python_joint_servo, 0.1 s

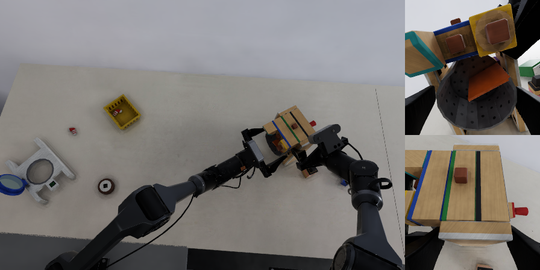R joints -20 95 -56 60 41 -97, 398 -336 155, 60 36 -72, 53 -85 2, 80. L joints -49 150 -102 9 -45 12, 415 -251 112, 53 -85 0, -80 -51 -31, 99. Camera 71 -36 966, 39 2 -92, 6 -100 0
right.servo_j([-0.357, 1.666, -0.971, 1.051, 0.722, -1.692])
right.gripper.move(0.080)
left.servo_j([-0.855, 2.625, -1.781, 0.165, -0.786, 0.213])
left.gripper.move(0.099)

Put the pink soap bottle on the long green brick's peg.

right.servo_j([-0.469, 1.624, -0.904, 1.045, 0.809, -1.754])
right.gripper.move(0.081)
left.servo_j([-0.850, 2.562, -1.632, 0.156, -0.867, 0.230])
left.gripper.move(0.100)
